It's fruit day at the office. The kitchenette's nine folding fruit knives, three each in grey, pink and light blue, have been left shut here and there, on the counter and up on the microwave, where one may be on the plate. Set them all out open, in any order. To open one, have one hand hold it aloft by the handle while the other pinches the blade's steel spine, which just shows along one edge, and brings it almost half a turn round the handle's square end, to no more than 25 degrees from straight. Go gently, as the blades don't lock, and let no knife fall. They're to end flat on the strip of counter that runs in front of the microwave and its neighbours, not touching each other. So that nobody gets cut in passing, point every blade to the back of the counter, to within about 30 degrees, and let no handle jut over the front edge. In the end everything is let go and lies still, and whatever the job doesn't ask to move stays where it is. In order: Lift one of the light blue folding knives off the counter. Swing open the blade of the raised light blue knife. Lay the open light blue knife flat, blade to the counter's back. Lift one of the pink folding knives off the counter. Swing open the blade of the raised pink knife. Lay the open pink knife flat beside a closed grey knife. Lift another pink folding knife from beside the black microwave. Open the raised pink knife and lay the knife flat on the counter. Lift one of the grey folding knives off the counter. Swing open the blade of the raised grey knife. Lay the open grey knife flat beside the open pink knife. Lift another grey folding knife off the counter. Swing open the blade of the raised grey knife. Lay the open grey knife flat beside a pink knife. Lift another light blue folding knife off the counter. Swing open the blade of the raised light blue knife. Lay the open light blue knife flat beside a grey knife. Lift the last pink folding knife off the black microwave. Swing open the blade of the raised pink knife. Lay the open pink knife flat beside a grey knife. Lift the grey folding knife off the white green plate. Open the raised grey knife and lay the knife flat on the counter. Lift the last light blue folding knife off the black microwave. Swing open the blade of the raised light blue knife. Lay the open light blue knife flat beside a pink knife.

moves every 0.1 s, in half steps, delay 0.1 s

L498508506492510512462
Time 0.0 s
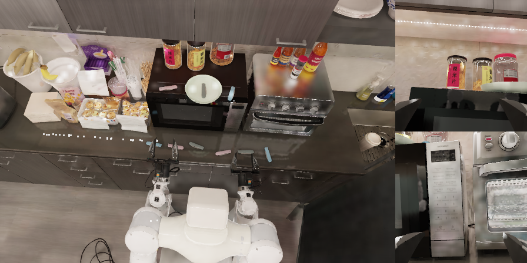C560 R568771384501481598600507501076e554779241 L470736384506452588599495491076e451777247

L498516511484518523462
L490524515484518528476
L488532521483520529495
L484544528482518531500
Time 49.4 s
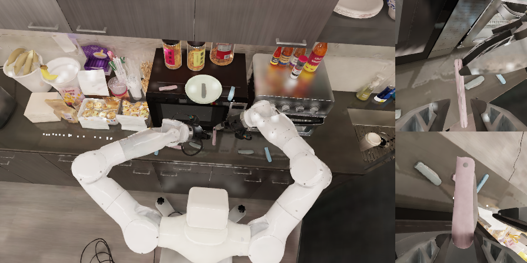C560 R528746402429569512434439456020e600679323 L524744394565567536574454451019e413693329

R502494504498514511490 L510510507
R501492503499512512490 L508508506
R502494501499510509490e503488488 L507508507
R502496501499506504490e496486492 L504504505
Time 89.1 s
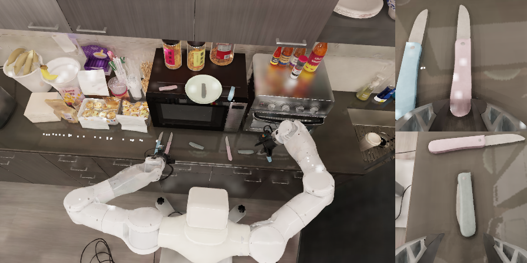C560 R588790396459591503506499600037e617706319 L464802393510576564599500484019e396731305

R504504505498498489500 L500506500498498499519
R502498504 L499506497498500499519
R503496502 L499506497499500502515
hold
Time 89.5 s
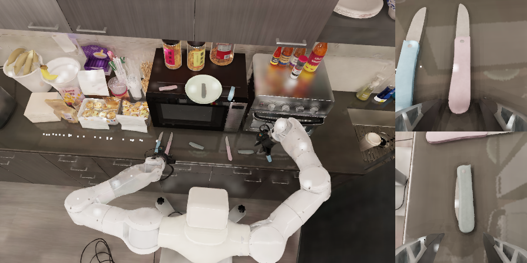C560 R589791397465594501505500600037e615705322 L465803393511577563599499484036e396732304

hold
hold
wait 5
R494518501
R492534502500498500500
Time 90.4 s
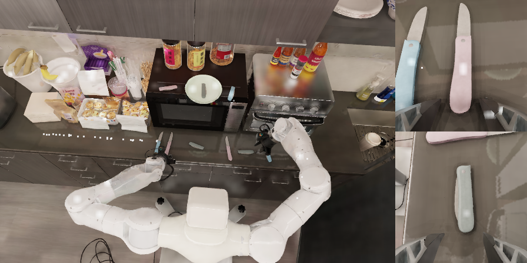C560 R589791397465594501504500600037e615705322 L465803393510577563599500484038e396733304

R490540501
R493532503
R495526504
R496520502
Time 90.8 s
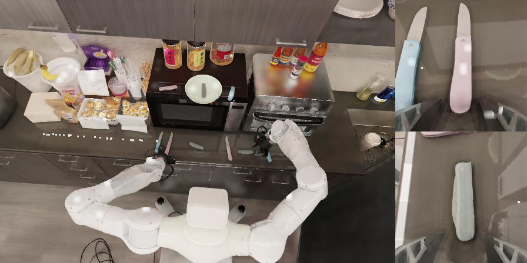C560 R587798398466594501503500600037e614708324 L465803393510577563599500484038e396733305

R497516501
R497514501
R497516501
R499518502
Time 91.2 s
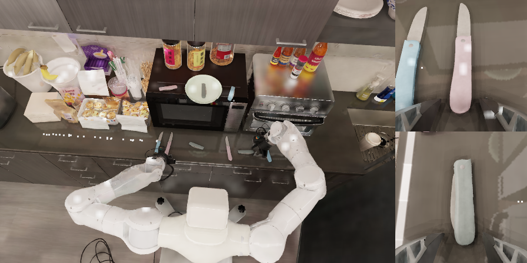C560 R587801398466594501503500600037e613709324 L465803393510577563599500484038e396733305

R500516500
R500510500
R500504500
hold
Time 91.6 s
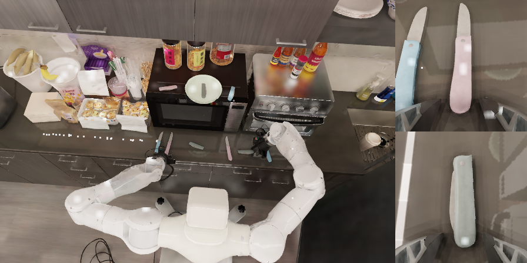C560 R587803398466594501503500600037e613710325 L465803393510577563599500484038e396733305

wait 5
R500502500500498500462 L500472500
R500502500500498500462 L500444500
R500502500498500499477 L504444501508508488500
R501502498498500499481 L508464496512516479500
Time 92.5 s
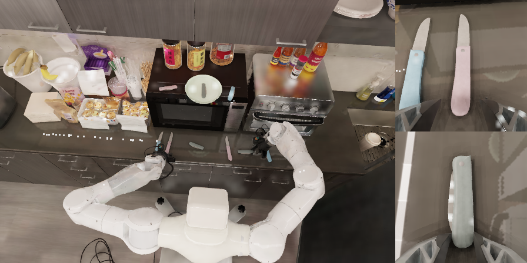C560 R587803398465594501503500600020e612710325 L465796393512576564599498483038e395730303

R499502497498500499481 L505478489512516479500
R499502497498500499481 L513476487512516479500
R499472497 L521480483510516478481
R499442497 L526480483512516479481
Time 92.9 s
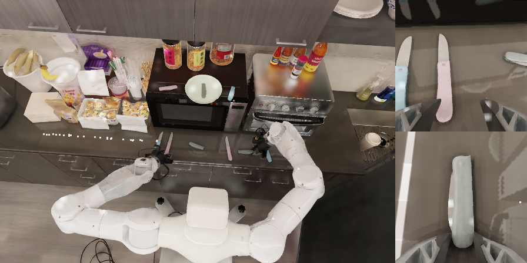C560 R586802398466594500503501600020e613710325 L469790391533566568594484470033e392721295

R502452504 L515490488506510487490
R496466499511510509490 L518490488506510487500
R488466489517520518490 L531482487511514481500
R475460488522522522490 L536486483512516479500
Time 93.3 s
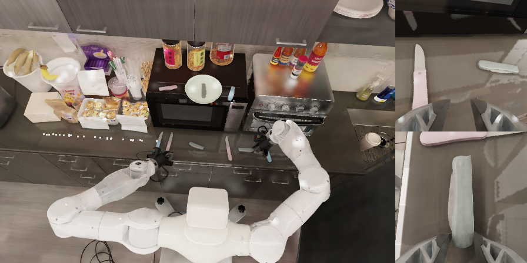C560 R586795398464593503506499600020e615707322 L473787389545557568589476461019e391717292

R458462487522520522490 L540484483512516479500
R449466483522522522490 L543486483510518478500
R443466484522522522490 L546484485510518478500
R432470479519520522490 L548488486512516479500
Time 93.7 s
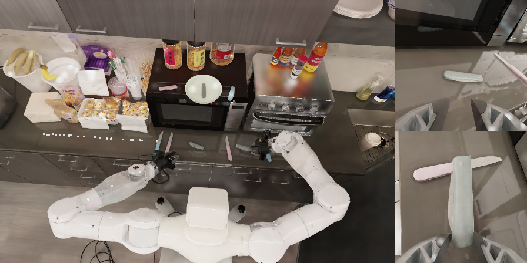C560 R579788395452583528527484595020e627707304 L484782385564541565577465446019e391718292

R428472481519520522490 L551486486513516477500
R425478479520518521490 L551490486510516478500
R427484475518518519490e514530454 L548490489510516478500
R450490481511512512490e509522472 L531494494506510487500
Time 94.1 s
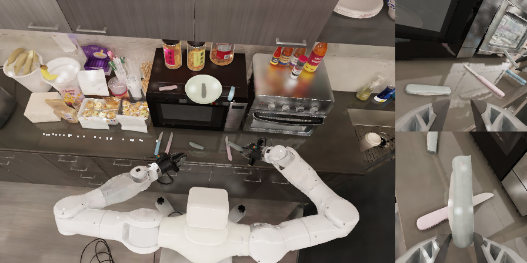C560 R565783393446569548545475586020e631711293 L494779382577523559563459434019e392724295

R451492484510512514490 L528496495506510487500
R440488486515518517490 L541488493511514481500
R450494481509510511490 L529496496506510487500
R448496480511510512490 L528496497506510487500
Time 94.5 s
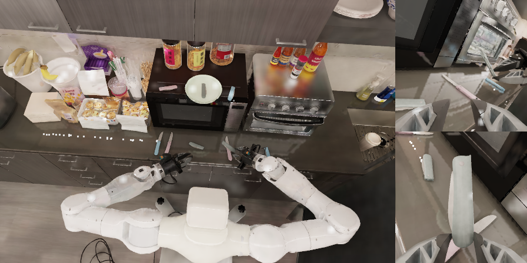C560 R554781390446558560557473578020e633715289 L502777381584511553552457426019e394731299

R441490487517518518490 L540490498511514481500
R451500479508510513490 L527496499506510487500e515542510
R453500480509512511490 L525498502506510487500e518544509
R444494487517520518490 L535488505512514479500
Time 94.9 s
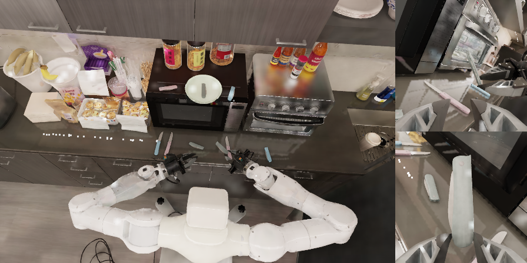C560 R546780388447548569566472570020e632716290 L508776380588501547542456421019e397738302

R430500475516518523490 L540490505513516477500
R441502480515518520490e479546549 L532492510512516479500
R462504484509510511490e486536529 L518496509507510486500
R473500489508508510490 L517498514
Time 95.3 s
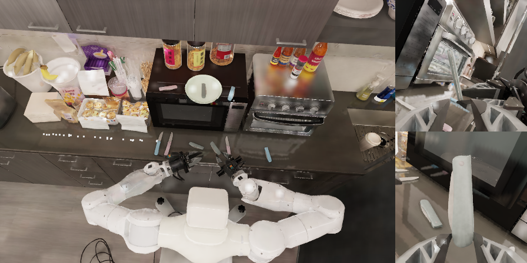C560 R535778386454530583580474554020e629723300 L516773381592482534524458413019e404749308

R481494497512512511490 L523494513
R477500494509508511490 L525492509
R483502496507506507490 L519496508
R491502499505506503490 L511498505
